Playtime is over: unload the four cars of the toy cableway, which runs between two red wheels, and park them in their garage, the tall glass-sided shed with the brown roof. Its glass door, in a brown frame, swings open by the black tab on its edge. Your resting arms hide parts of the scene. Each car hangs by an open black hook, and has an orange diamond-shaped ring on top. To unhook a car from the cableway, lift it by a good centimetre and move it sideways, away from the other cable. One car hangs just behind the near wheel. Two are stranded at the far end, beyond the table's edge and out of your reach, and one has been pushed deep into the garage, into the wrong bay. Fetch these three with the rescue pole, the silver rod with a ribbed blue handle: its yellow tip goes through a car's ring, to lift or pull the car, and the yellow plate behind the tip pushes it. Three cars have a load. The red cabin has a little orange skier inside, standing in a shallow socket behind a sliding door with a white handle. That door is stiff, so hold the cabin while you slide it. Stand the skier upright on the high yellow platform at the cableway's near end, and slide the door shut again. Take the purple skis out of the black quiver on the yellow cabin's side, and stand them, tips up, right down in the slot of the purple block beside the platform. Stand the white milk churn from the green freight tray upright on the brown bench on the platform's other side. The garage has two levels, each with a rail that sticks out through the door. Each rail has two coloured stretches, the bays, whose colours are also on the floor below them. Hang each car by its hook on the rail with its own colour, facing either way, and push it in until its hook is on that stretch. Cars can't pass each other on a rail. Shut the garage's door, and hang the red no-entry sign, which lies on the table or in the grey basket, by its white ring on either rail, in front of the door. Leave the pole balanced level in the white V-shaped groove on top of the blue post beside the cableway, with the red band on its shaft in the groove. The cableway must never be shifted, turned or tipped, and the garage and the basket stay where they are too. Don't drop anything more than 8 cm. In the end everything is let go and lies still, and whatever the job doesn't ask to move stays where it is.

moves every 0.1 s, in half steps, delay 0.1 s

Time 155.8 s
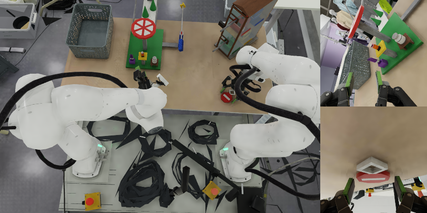C568 R594793379458582461567500426069e610658317 L477757402477519595549587495042e414659309

R499500502500500500460
R500500500500500500460
R500500500500500500460
R500500500500500500460
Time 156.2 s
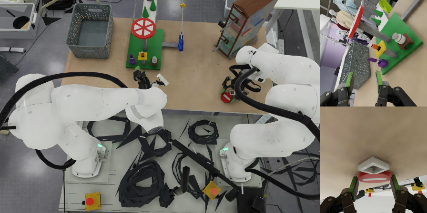C568 R594794379458582461567500426060e610658317 L477757402477519595549587495042e414659309

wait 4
R500488500
R500476500
R501452498
R502436496
R502446496
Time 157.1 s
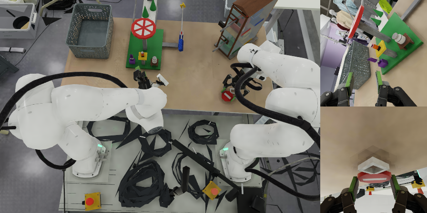C568 R593788380457582461567500426059e609658314 L477757402477519595549587495042e414659309

R502462496
R502488496
R503494499
hold
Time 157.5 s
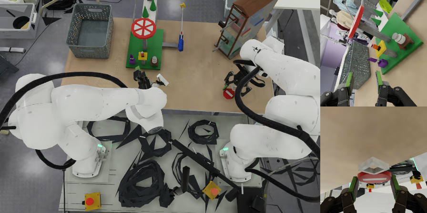C568 R593781380457582461567500426059e608658308 L477757402477519595549587495042e414659309

hold
R502498496
R502498496
hold
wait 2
